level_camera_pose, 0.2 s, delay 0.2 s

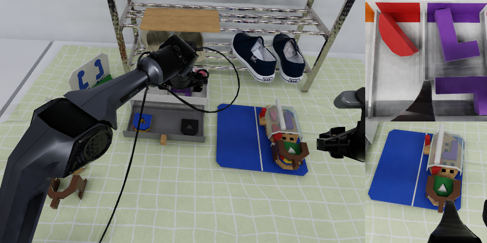R 309 375 275, -2 76 65, 100 0 4, 31. L 5 474 532, 2 86 51, 100 1 -7, 71. Camera 579, 2 77 64, 100 -2 0
R577594319498576565600500504031 L501619383502586551600501493071

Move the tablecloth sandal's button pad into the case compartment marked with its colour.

R577594319498576565600500504032 L495605383506582557600495498071
